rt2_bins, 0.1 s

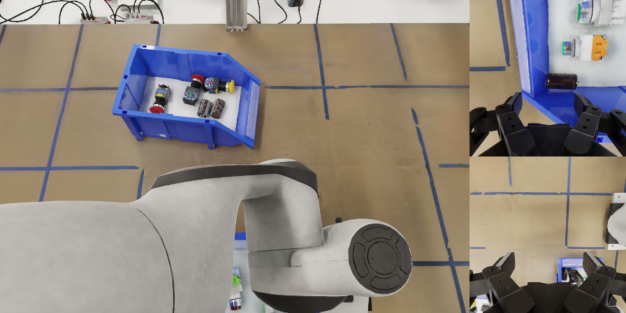R 325 -375 385, -3 0 -100, -100 0 3, 85. L 243 -164 116, 14 -4 -99, 5 100 -4, 66. Camera 155 -1 794, 40 0 -92, -1 -100 0

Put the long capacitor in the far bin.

0 128 128 128 128 128 128 0 126 125 128 128 127 124 55
